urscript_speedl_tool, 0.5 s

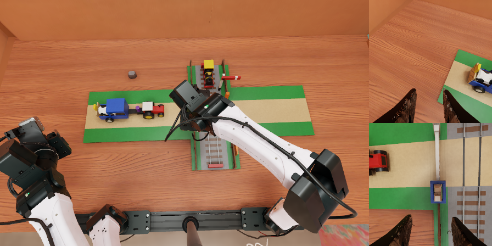R 32 673 249, -8 95 29, 99 10 -3, 42. L -393 608 180, -37 58 73, 89 -1 46, 32. Camera 795, 0 94 34, 100 0 0

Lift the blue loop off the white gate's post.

speedl(in_tool([0.000, 0.003, 0.006, -0.01, 0.00, -0.01]), a=5) # right
rq_move(144) # right
speedl(in_tool([0.000, 0.000, 0.000, 0.00, 0.00, 0.00]), a=5) # left
rq_move(169) # left
